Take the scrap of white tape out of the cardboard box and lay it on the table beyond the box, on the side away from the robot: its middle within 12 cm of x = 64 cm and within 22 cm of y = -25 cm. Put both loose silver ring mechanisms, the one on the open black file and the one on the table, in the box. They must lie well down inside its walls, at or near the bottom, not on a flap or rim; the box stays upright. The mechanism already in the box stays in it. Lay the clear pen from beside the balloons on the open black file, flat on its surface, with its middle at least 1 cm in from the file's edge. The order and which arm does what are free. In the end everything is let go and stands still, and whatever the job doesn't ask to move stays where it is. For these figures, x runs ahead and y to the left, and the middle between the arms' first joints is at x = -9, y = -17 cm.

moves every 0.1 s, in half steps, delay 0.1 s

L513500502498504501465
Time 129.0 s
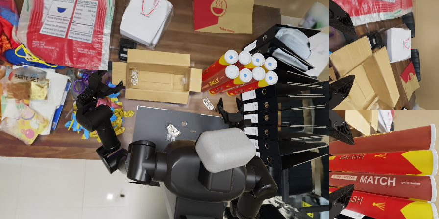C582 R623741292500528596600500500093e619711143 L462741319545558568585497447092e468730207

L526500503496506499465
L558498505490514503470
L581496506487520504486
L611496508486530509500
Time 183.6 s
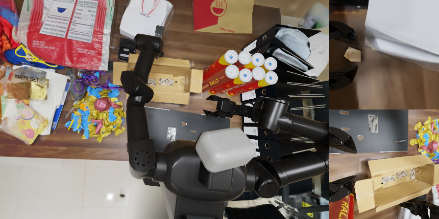C582 R582730276458588521522488597055e677646228 L520788368507596526598498479050e497688286

L499520498
L499520498
L498514499
L498510501
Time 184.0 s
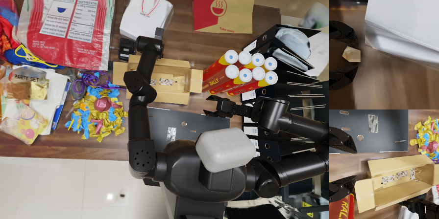C582 R582730276458588521522488597055e677646228 L520792367507596526598498479050e500688286

L499504502
hold
hold
hold
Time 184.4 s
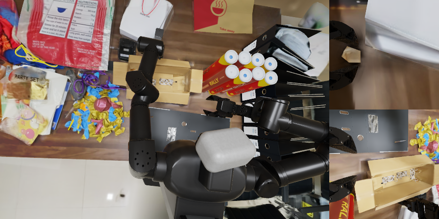C582 R582730276458588521522488597055e677646228 L519793367507596526598499479050e503687286

L501498502500502500495
L501498502500502500495
L501498502500500500492e494504500
L500500500500500500492e489506499
L520504492498496492492e487506498
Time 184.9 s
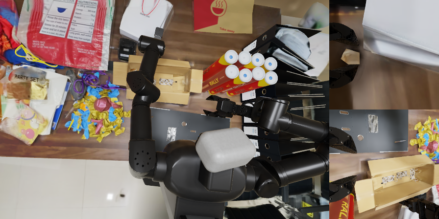C582 R582730276458588521522488597055e677646228 L517792369504596527597502477045e504687286

L513504494499498496492
L503502497499500498492
L499502496500500500492
L497504497500500500492
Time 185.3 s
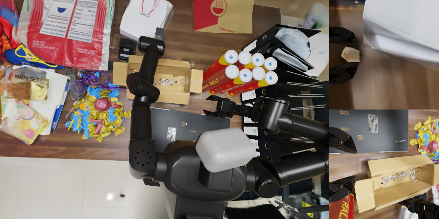C582 R582730276458588521522488597055e677646228 L520792368507596526598499478034e503688286

L499504496499500498492e501490504
L499504496498500501492e506486505
L471502502501502510492e509488503
L485502500499500504492
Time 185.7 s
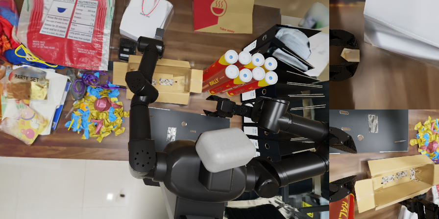C582 R582730276458588521522488597055e677646228 L520792368508596526598498478027e502688286

L499502498499500498495e502500499
L499502498500498500492
L503502497499498498495
L501504496498500499495
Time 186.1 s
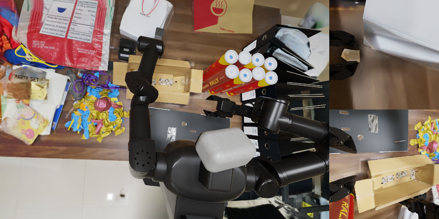C582 R582730276458588521522488597055e677646228 L520792368507596527598499479024e502688286

L499498496498500501506
L499492496e481506500
L508478500e466510498
L521472500
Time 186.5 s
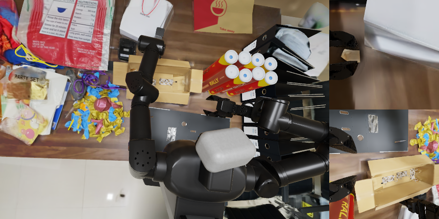C582 R582730276458588521522488597055e677646228 L519791368505596526598500478023e502688286

L509474501
L509478503e484498501
L506490500
L494496502
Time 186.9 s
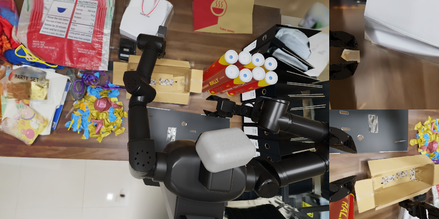C582 R582730276458588521522488597055e677646228 L523786367508596525598498479023e499688286

L494500502
hold
hold
hold
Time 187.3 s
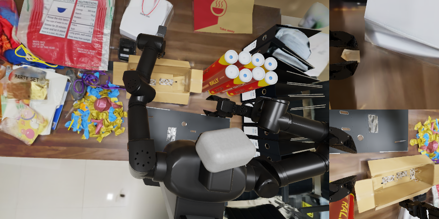C582 R582730276458588521522488597055e677646228 L523786368507597525598499479023e498688286

hold
L511498501504502499500
L521496502506502498500
L544500499509506495500
L563498502511508496500
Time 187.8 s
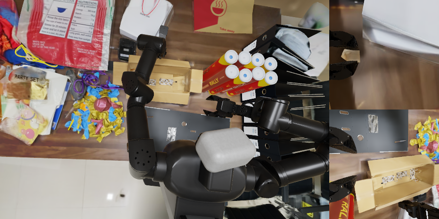C582 R582730276458588521522488597055e677646228 L526785369508595529597499477023e497691285

L575500506515510495500
L581500511517510495500
L577504514517510495500
L576506516517510495500
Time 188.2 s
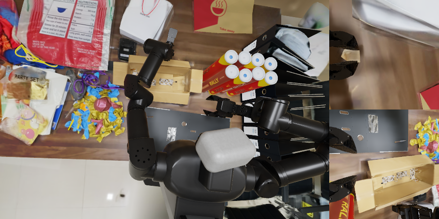C582 R582730276458588521522488597055e677646228 L540784372513591539596499471023e497696282

L576508516515510495500
L576510515516510497500
L564512512512508498500
L553514509510508497500
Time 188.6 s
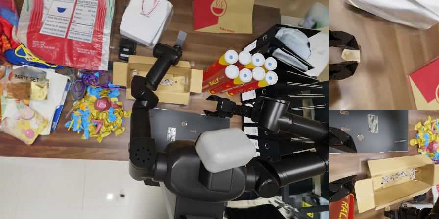C582 R582730276458588521522488597055e677646228 L553785376518586548594500466023e503698281

L533520507504504499500
L522520504
L513516500
L506510500
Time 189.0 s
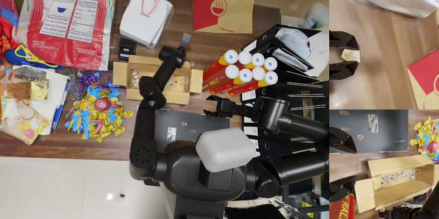C582 R582730276458588521522488597055e677646228 L562789377521584551593500462023e512696280

L502506499501500502531
L500502500500500500531
L499502498500500500524
L499502498500500500509
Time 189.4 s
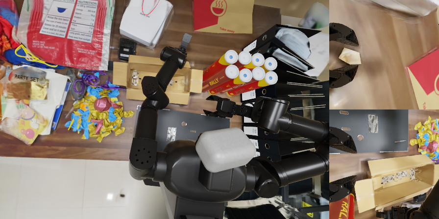C582 R582730276458588521522488597055e677646228 L563789378521583551593500462048e515695280

L498504499
L497506497
L497504497
hold
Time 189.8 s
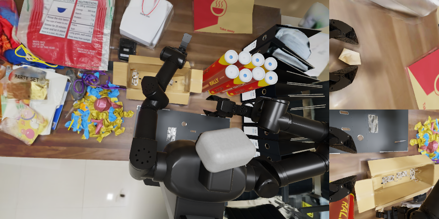C582 R582730276458588521522488597055e677646228 L563789378521583551593500462053e515695280

L497504497
L497506497
L497504497
L499504496
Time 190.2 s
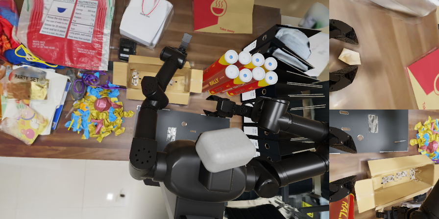C582 R582730276458588521522488597055e677646228 L562789378521583551593500462053e515695280

hold
hold
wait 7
L502492499
L502484499
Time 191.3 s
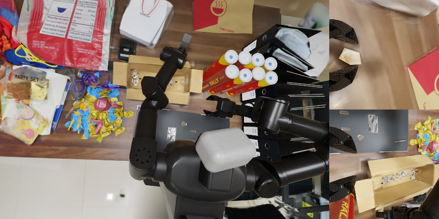C582 R582730276458588521522488597055e677646228 L562789377521583551593500462053e514695280

L504458499
L504438499
L498412494
L491398486
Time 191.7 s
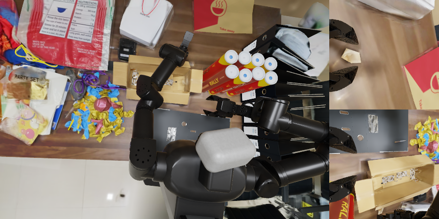C582 R582730276458588521522488597055e677646228 L562780376520584550593501463053e507697281

L477390478505498496500
L470388471505498496500
L465396467
L468396470505498496500
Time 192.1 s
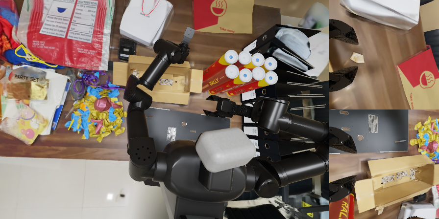C582 R582730276458588521522488597055e677646228 L557760370520583552593501463053e495701279

L475422478505498496500
L483450486e469494501
L492478494e476488505
L493492504
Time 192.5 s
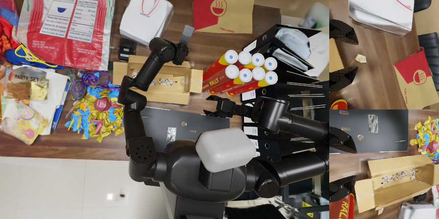C582 R582730276458588521522488597055e677646228 L553746365521582553593499464053e489702278

hold
L501496502
L501496502
hold
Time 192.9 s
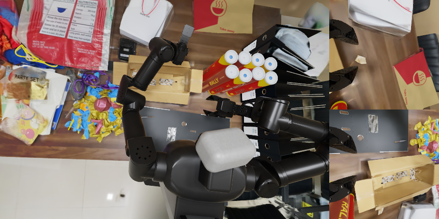C582 R582730276458588521522488597055e677646228 L552746365521582553593500464053e488701278

hold
hold
hold
hold
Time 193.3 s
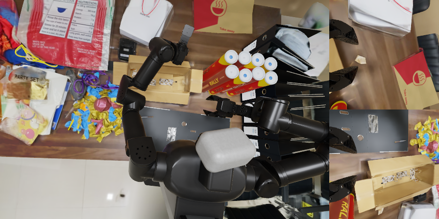C582 R582730276458588521522488597055e677646228 L552746365521582553593500464053e488701278

hold
hold
hold
hold
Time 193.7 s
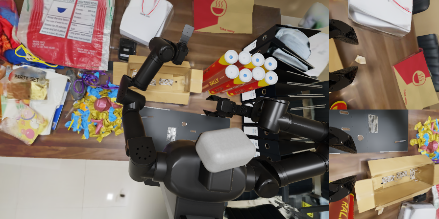C582 R582730276458588521522488597055e677646228 L552746365521582553593500464053e488701278

hold
hold
hold
hold
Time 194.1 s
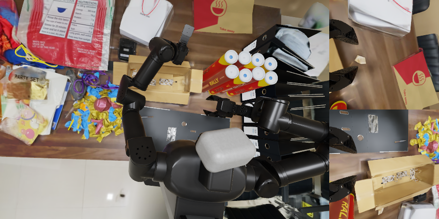C582 R582730276458588521522488597055e677646228 L552746365521582553593500464053e488701278

done
